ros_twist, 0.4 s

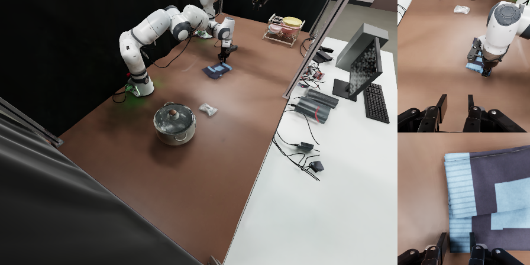R 366 141 16, -1 -2 -100, -39 -92 2, 34. L 481 388 382, 1 -64 -77, -100 -2 1, 34. Camera 872 -1143 881, -28 47 -83, 86 52 0

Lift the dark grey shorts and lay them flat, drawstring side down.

right_twist: {linear: {x: 0.000, y: 0.000, z: -0.001}, angular: {x: 0.00, y: 0.00, z: 0.00}}
right_gripper: {position: 0.034}
left_twist: {linear: {x: 0.000, y: 0.000, z: 0.000}, angular: {x: 0.00, y: 0.00, z: 0.00}}
left_gripper: {position: 0.034}
